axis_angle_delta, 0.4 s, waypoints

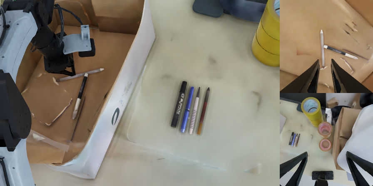R 274 -352 310, 50 1 -87, 0 -100 -1, 98. L 436 299 65, -1 -18 -98, -96 -27 6, 31. Camera 0 -1 855, 41 12 -90, 5 -99 -11

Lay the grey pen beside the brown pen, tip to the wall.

right position: 0.0 0.0 0.0; rotation: 0.59 -0.07 -0.80 0.1; gripper: 9.8
left position: 0.4 1.3 -4.8; rotation: 0.69 -0.71 0.11 3.4; gripper: 3.1
